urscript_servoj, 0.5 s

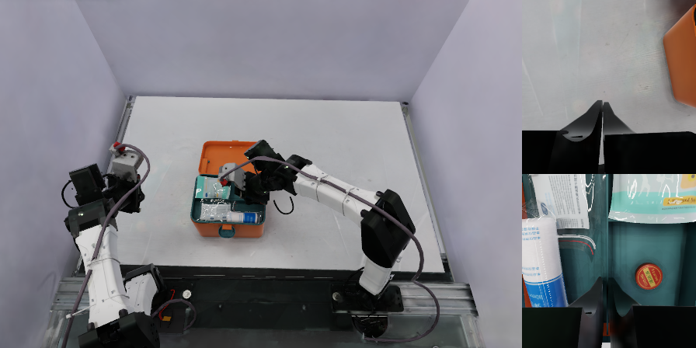R joints 49 102 82 -38 -24 -34, 248 47 132, 3 64 -77, 100 -1 3, 2. L joints 25 50 52 -50 27 26, 229 338 196, 74 -16 -65, -22 -98 0, 0. Camera -165 0 978, 51 1 -86, 2 -100 0
servoj([0.8488, 1.7734, 1.4303, -0.6553, -0.4173, -0.6017]) # right
rq_move(250) # right
servoj([0.4293, 0.8645, 0.9084, -0.8761, 0.4773, 0.4506]) # left
rq_move(255) # left

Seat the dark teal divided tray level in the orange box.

servoj([0.8685, 1.8914, 1.5937, -0.8031, -0.3729, -0.6162]) # right
rq_move(255) # right
